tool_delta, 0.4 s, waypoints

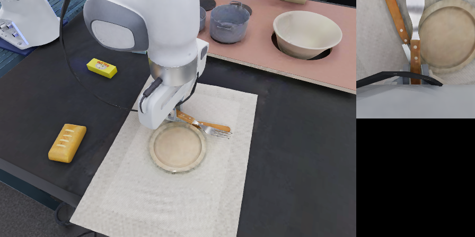R -14 429 329, 0 100 -1, -53 -1 -84, 16. Camera 481, -2 81 58, 100 2 0

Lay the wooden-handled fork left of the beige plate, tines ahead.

R472476505501500476484
